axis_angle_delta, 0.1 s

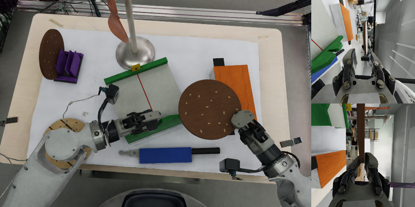R 400 -164 210, 76 64 0, 0 0 100, 9. L 381 50 211, 43 -90 -10, -2 -12 99, 40. Camera 192 37 906, 31 2 -95, 8 -100 0

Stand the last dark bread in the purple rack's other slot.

right position: 0.0 0.0 0.0; gripper: 0.0
left position: -0.6 -1.4 0.0; rotation: -1.00 0.10 -0.02 3.0; gripper: 4.0
